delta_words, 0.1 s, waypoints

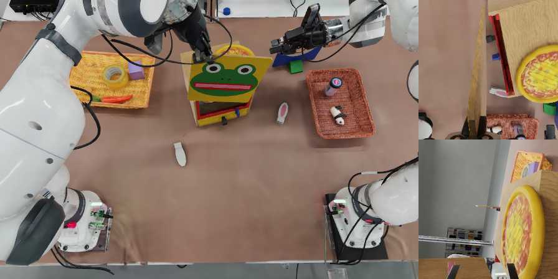R 225 717 623, -97 14 -17, 11 97 20, 44. L -1 544 439, 35 94 2, -3 -1 100, 5. Camera 1034, -1 94 35, 100 1 0

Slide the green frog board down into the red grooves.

R right 19 down 10 near 3 tipnear 9 cw 7 tipleft 6 open 1 L left 5 up 18 away 24 ccw 9 tipright 7 close 5
